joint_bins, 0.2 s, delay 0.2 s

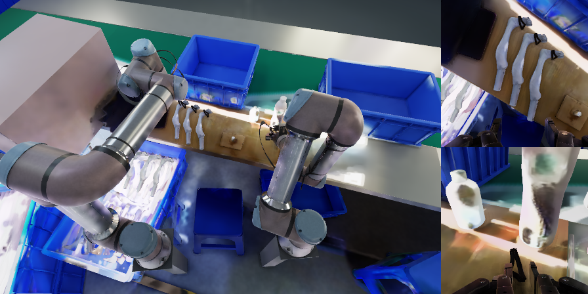R joints 65 -52 143 -230 -70 163, 552 -317 16, 78 2 -63, 2 -100 0, 24. L joints 68 -85 93 -104 -98 -213, 552 191 284, 4 -16 -99, 20 -96 17, 56. Camera -180 22 1066, 53 -3 -85, -7 -100 -1

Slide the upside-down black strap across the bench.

128 128 128 128 128 128 26 128 128 128 128 128 128 163
